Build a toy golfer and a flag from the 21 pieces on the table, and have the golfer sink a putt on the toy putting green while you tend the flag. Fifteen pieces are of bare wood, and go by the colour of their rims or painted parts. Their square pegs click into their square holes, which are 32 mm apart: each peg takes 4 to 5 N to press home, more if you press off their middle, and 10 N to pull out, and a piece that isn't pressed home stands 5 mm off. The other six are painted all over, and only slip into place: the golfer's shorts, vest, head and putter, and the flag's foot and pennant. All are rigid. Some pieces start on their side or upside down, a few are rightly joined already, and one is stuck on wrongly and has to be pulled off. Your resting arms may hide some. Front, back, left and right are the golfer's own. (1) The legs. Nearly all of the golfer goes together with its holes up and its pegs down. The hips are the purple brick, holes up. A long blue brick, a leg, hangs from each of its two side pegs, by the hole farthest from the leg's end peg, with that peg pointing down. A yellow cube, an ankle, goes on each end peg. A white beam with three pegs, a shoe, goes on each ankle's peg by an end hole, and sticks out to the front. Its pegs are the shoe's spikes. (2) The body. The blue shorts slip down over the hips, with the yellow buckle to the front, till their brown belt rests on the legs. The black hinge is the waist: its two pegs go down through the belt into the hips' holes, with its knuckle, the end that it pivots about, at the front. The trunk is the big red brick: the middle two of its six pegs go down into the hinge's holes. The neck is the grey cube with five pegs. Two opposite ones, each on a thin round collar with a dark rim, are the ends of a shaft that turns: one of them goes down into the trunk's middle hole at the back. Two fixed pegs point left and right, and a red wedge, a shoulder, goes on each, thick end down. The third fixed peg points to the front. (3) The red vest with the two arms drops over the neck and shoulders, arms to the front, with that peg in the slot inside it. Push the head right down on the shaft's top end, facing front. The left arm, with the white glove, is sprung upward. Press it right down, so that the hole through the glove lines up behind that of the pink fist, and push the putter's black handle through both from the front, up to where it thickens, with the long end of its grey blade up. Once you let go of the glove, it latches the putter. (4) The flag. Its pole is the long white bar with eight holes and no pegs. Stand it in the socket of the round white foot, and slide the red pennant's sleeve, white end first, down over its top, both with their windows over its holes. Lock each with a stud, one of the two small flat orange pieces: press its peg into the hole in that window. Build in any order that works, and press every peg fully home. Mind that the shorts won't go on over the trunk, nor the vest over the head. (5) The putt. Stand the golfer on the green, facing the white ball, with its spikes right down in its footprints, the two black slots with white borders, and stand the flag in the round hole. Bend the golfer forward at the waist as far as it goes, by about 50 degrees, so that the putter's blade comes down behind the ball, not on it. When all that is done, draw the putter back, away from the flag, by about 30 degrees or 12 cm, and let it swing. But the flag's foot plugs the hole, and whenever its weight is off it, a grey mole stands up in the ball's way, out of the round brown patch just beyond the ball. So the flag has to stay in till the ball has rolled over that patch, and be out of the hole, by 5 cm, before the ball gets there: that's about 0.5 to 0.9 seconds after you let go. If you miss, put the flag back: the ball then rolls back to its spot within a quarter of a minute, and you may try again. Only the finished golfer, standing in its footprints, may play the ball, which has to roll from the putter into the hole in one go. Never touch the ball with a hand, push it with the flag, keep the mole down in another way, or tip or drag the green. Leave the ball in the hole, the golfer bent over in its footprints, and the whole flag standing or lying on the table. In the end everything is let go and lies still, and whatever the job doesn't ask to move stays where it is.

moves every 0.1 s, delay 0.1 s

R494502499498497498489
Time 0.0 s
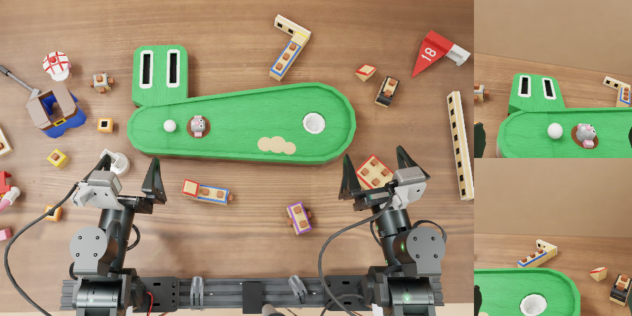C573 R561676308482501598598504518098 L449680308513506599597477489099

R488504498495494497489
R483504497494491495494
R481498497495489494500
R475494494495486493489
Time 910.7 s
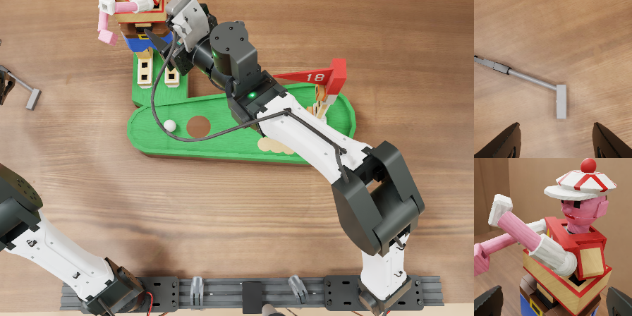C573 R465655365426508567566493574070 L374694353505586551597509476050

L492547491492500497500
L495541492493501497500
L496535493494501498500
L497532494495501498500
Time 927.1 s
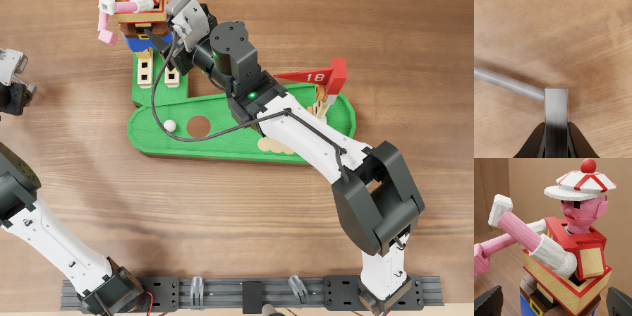C573 R465655365426508567566493574070 L375716355511590542597500474015

L497494503
L497494503
L498494504
L498494504
L498495503
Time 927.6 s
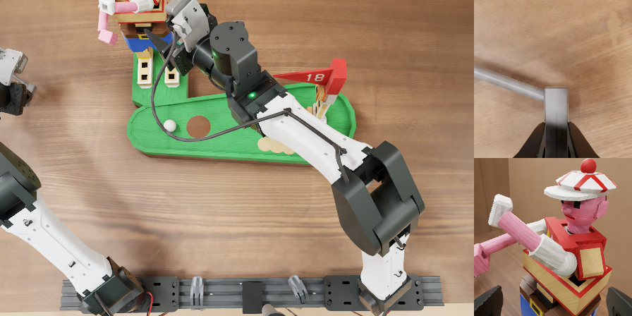C573 R465655365426508567566493574070 L375716356511590542597501474015

L498495503
L498496503
L498496503
L499496502
L499497502
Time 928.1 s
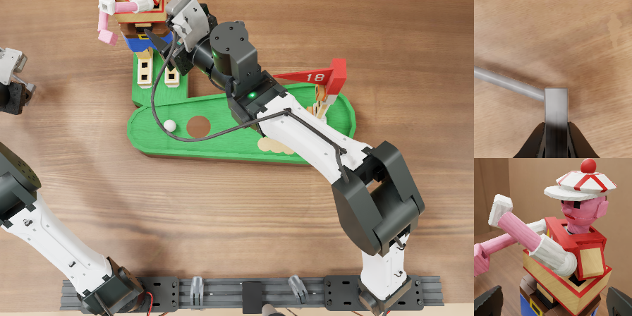C573 R465655365426508567566493574070 L375715356510590543597501474015

L499497502
L499497502
L499497502
L499496502
L499497502
L499497502
L499497502
L499497502
L499497502
L500498502
L500498501
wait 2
R498491500503499497492 L504499495499502504490
R497482501505497494492 L508499488498503508490
R496472501509495493500 L512500481497505510490
R494460501513494494500 L515503478496506511490
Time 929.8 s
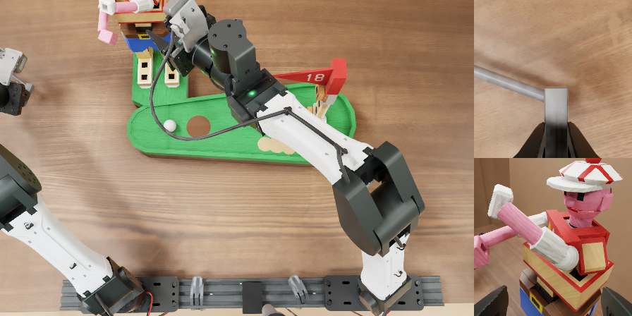C573 R464654365425512565564488576063 L376713354505590543596508473015

R494466499515491491492 L519501473495508515490
R495474499517490487492 L523498467495509519490
R494490500518488484488 L525493464495511521490
R493503501519487483492 L524490464495511523490
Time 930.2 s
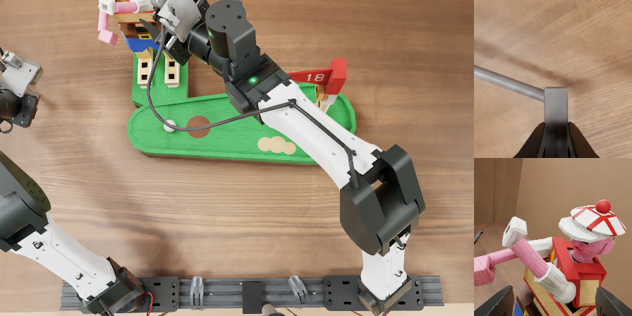C573 R463646364421512560555471578051 L383709346493590543590525464015

R492509501520486483500 L522492463494511523490
R492514500520486483500 L522495462493510523490
R492516500520485483500 L522497462493510524490
R493514499521485484500 L521497462493510524490
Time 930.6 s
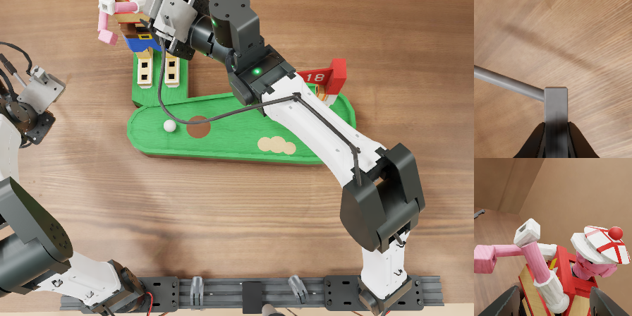C573 R461646363415514552538447576048 L391701336476586545575546453015

R491511500520486487500 L520497461492510524490
R489511501518487488500 L519496461492509524490
R479514502513489491500 L519496461493509524490
R472516502509491493500 L518496462493509525490
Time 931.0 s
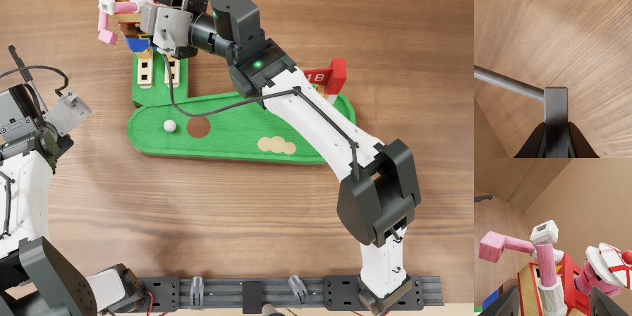C573 R459646363411514544522430568048 L400695326461578548555562444015

R478515502505494495500 L518497462493508525490
R486514501502496497500 L518497462492508525490
R490509499501497498500 L516498462492507525490
R493507500 L515499462491507525490
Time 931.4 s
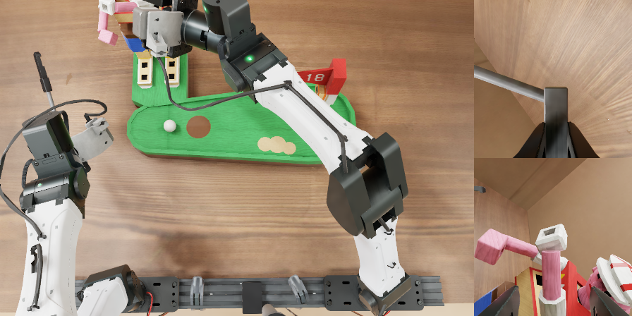C573 R456647364411515542518426565048 L409689316449566555530573439015

R493508501 L512500466491506525490
R493509500 L508499473492506526490
R494509501 L503496483493505526490
R494509501 L500495490493505527490
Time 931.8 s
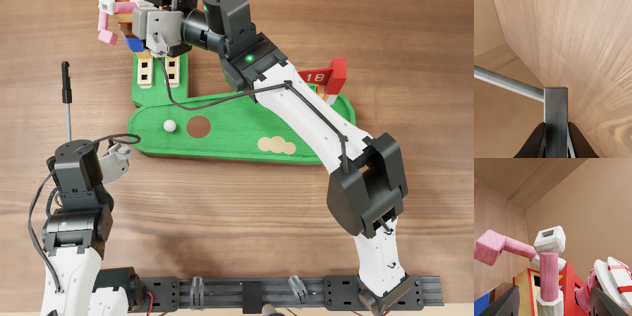C573 R456647364410515542518426564048 L415684309441553561503577436015

R495508501 L499495496492505526490
R496507502 L499497497491505527490
R497507502 L500499499491504524490
R497506503 L500502499490503521490
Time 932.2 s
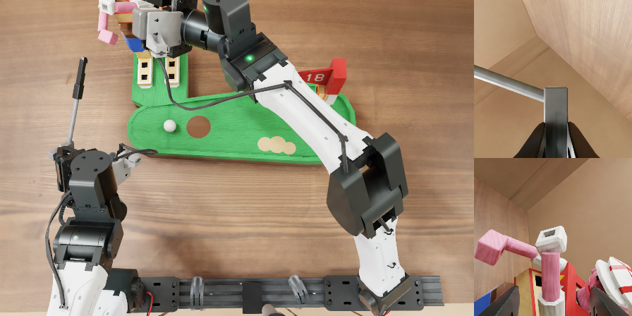C573 R456647364410515541517426565048 L417677310436538567481577439015

R497506503 L499506499490501516490
R497506502 L498508500491500511490
R496507502 L499510501493499507490
R496507502499499500500 L500509503495498505490
